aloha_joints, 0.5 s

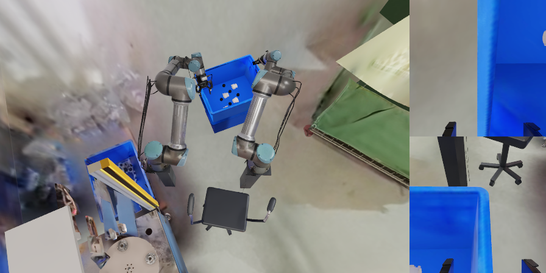R joints -279 -137 -74 -92 72 -25, -551 -36 601, 56 23 -80, 38 -93 -1, 71. L joints 251 -37 76 -155 -68 -37, -875 387 616, -52 -23 -82, 40 -92 1, 70. Camera 512 -14 2193, -41 -1 -91, -3 100 0
[4.389, -0.654, 1.325, -2.711, -1.179, -0.641, 0.80, -4.862, -2.383, -1.296, -1.607, 1.250, -0.441, 0.81]

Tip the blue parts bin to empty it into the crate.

[4.418, -0.517, 1.195, -2.727, -1.191, -0.614, 0.57, -4.890, -2.396, -1.420, -1.463, 1.239, -0.466, 0.56]
